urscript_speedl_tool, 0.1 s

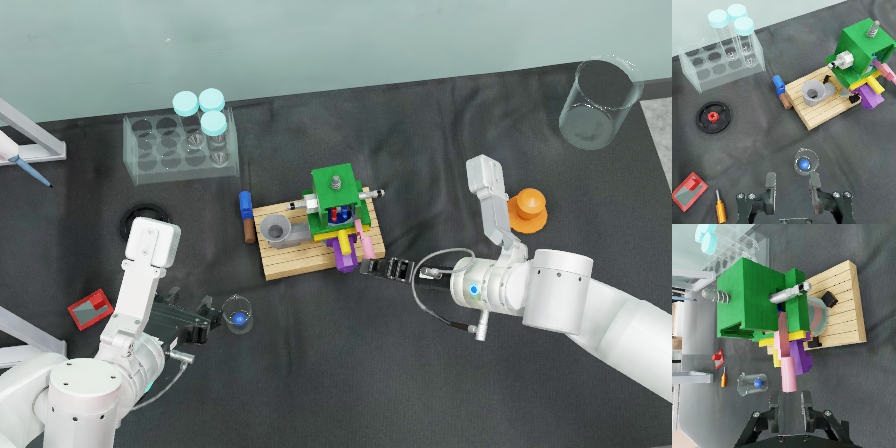R 53 969 413, -70 61 38, 69 72 11, 21. L -172 909 344, 20 71 68, 96 0 -28, 32. Camera 1083, 0 90 44, 100 0 0

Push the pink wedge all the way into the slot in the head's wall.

speedl(in_tool([-0.001, -0.002, -0.003, 0.00, 0.00, 0.00]), a=5) # right
rq_move(255) # right
speedl(in_tool([0.000, 0.000, 0.000, 0.00, 0.00, 0.00]), a=5) # left
rq_move(137) # left
